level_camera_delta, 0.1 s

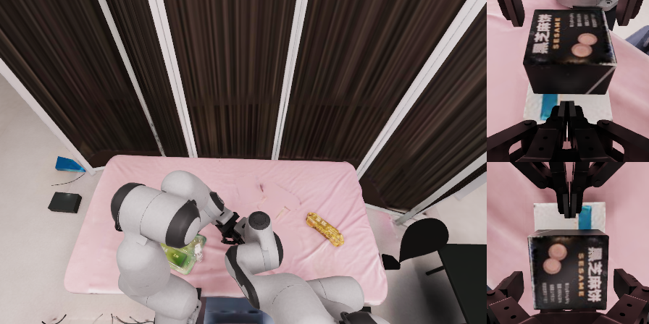R 55 1112 323, -1 100 0, 64 1 76, 85. L 0 1166 373, 57 66 -48, -65 0 -76, 1. Camera 1232, 1 82 57, 100 -1 0

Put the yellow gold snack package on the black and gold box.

R520486514499500500500 L500503499500500501499
